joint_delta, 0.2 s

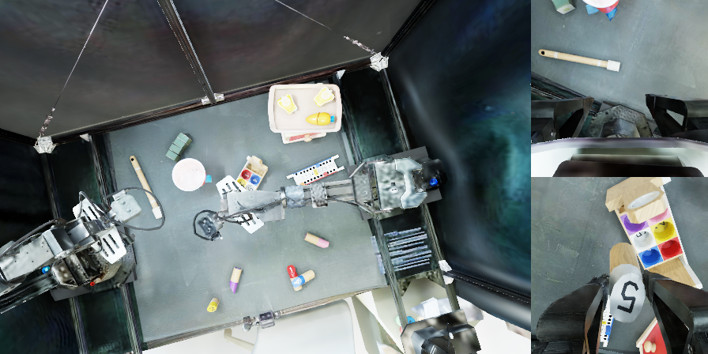R joints -8 18 -13 0 85 -28, 58 -32 178, 0 -2 -100, 94 35 0, 25. L joints 19 -32 26 2 89 -4, 77 279 253, 5 -9 -99, -92 -39 -1, 60. Camera 41 -83 1002, 9 -3 -100, -25 -97 0

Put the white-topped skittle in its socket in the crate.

R451497584500410627475
